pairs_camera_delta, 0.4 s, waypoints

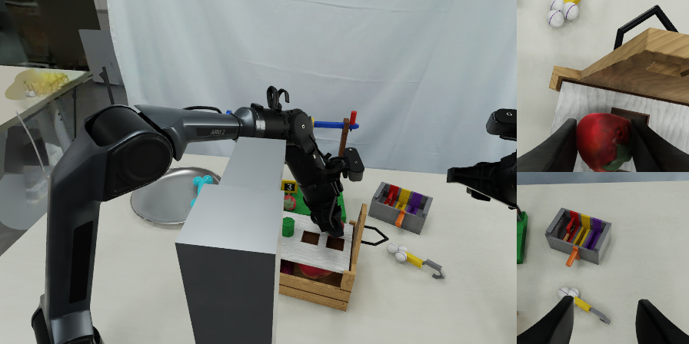R 360 26 500, 19 15 97, 97 15 -21, 41. L 149 99 618, 46 77 44, -9 53 -84, 36. Camera 566, 0 -83 -56

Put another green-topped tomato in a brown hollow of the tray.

R: position x=+0 y=+0 z=+0 grip=+1 | L: position x=+2 y=+14 z=-5 rotation rx=+0.8 ry=+3.9 rz=-0.6 grip=-10
